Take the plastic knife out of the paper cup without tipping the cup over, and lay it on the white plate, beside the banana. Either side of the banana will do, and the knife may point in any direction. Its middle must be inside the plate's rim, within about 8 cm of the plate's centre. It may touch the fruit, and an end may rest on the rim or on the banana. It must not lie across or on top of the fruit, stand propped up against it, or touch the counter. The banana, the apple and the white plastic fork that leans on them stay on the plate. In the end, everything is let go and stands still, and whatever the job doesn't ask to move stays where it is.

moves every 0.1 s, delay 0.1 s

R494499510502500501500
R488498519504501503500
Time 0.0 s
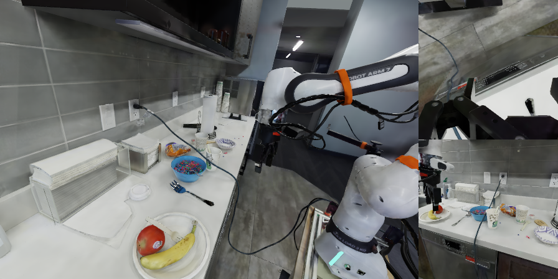C524 R560586379505599484432492428089e660489336

R477496539507501505500
R469494555510502507500
R462494569512502508500
R457495576512502508500
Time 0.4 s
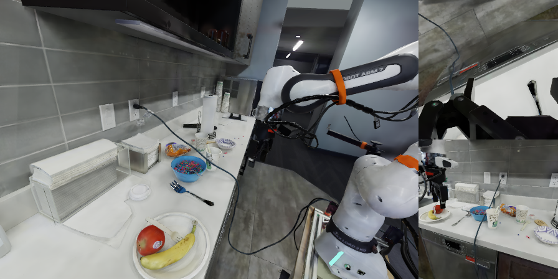C524 R553584390497600493430493429089e656488338

R455497579513501508500
R453498580513501508500
R453501580513501508500
R453502580513501508500
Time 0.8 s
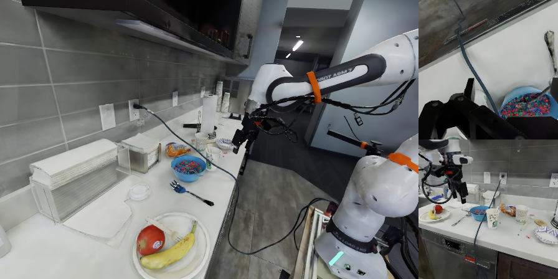C524 R540583412487599507429495430089e645485345

R453504580514501508500
R453506581514501508500
R455508576513501508500
R457510571512502508500
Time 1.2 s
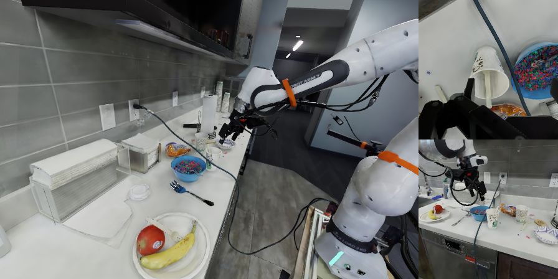C524 R527584434477595520428498431089e633485354

R465509557509502506500
R473507545507502504500
R482503528505502503500
R489499517503501502500
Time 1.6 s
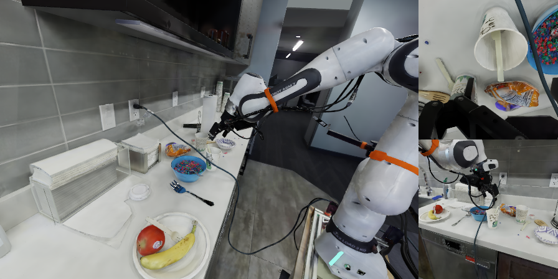C524 R519587448473592528427499431089e624486362

R495497510
R498496507
R499496506
R500497505
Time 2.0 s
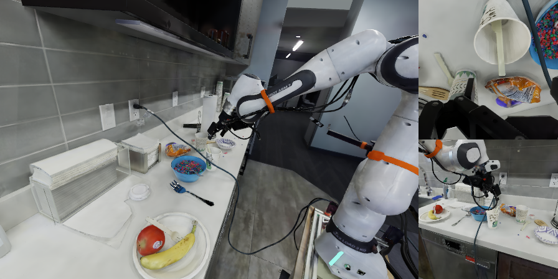C524 R517587449472592528427499431089e623486364

R500498505
R501499503
hold
hold
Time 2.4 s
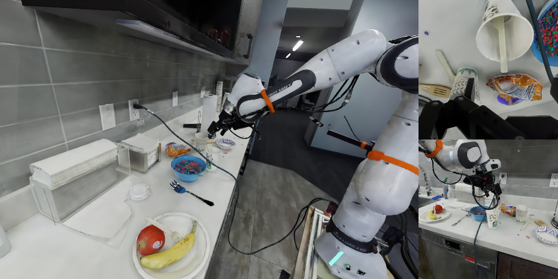C524 R518587450472591529427500432089e623486364

hold
hold
R496507503500499500486
R493513506500497500486
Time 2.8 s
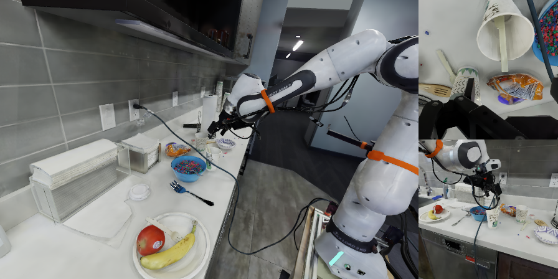C524 R517587450472591529427500432086e622487365

R488523511500495500467
R484531516500493499477
R484533518500493499469
R484533518500494500478
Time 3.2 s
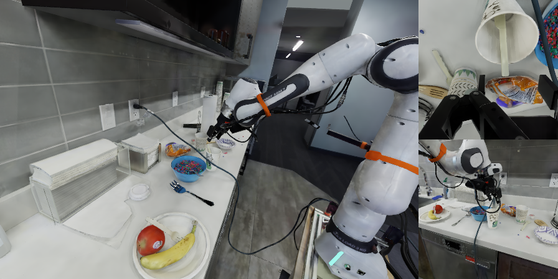C524 R515594453471591529429500429056e618488369

R486528514500495500484
R488523511500496500494
R491514507500497500487
R494507505500498500490
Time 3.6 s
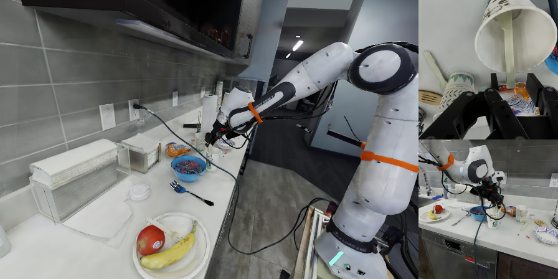C524 R511602456471591528431500428037e612491374

R497502503500498500463
R498500502500498500470
R499499501500498500473
R500499501500498500482
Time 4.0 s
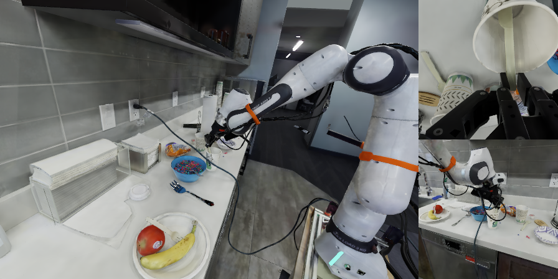C524 R511603457470591528431500428010e611492375

R500499501500498500490
R500500501500498500491
R500500500500498500492
R499500500499499500492
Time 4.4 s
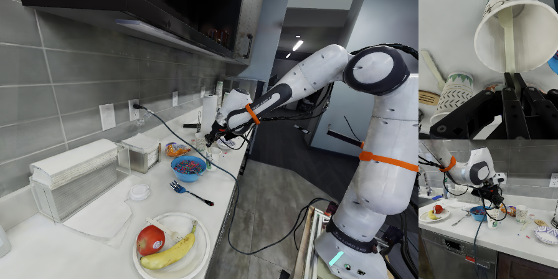C524 R511603457470591528432500427008e611492375

hold
hold
R497490500499500499492
R495481502498500497492
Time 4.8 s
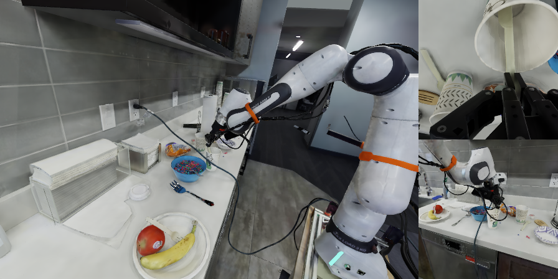C524 R510602458470591528432500426008e611492375

R492464505496500495492
R490449506494500493492
R488438508493501493492
R487433507492501492492
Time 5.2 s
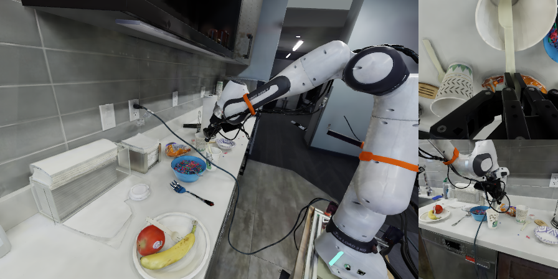C524 R507591460474594524432500426008e611492375

R488432502491503492492
R487433497490504492492
R490453474488512493492
R493473454486519495492
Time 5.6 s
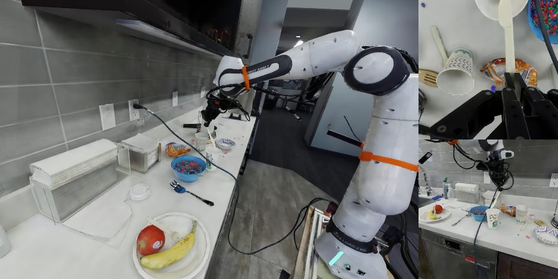C524 R504571459481597516430498428008e610492375

R498500436486525496492
R504516426487528497492
R512522421488529498492
R521523418488530498492
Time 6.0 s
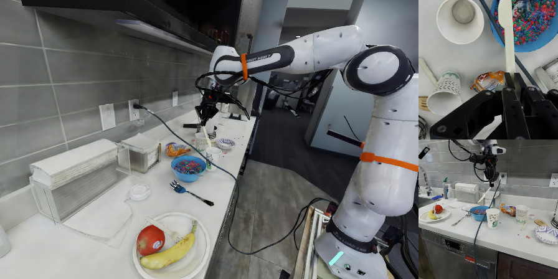C524 R499572441485599506416491446008e610491372

R526522416489531498492
R527521417489531499492
R527521418490531499492
R527522419490531500492
